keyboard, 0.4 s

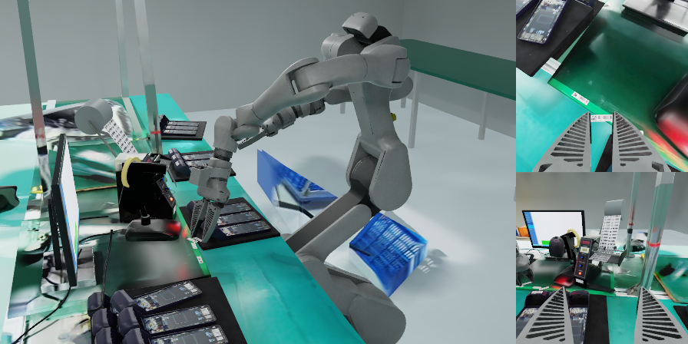R -85 622 2025, -87 36 -35, -37 0 93, 119. L -175 791 1612, -27 91 -31, -76 0 65, 37. Camera 841, 0 34 94, 100 0 0

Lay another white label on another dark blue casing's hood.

R> x1 L> a1 r29 w90 e15 x3
